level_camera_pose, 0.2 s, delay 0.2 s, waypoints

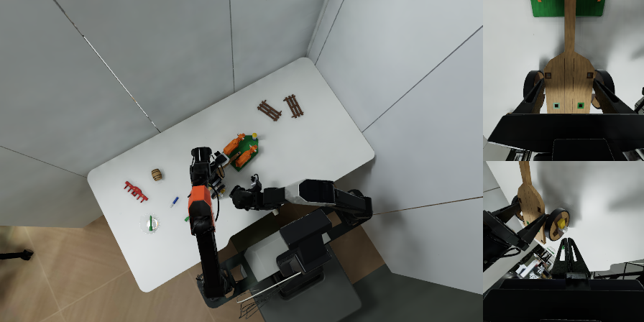R -42 1377 163, -59 78 21, 59 59 -55, 0. L -125 1397 252, 14 98 12, 70 -1 -71, 80. Camera 1462, 0 98 22, 100 0 0
R490844291441578521559559445000 L469849313514598512570499429080

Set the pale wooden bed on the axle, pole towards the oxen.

R489844291441578521558559445000 L468851312514598513570499429040
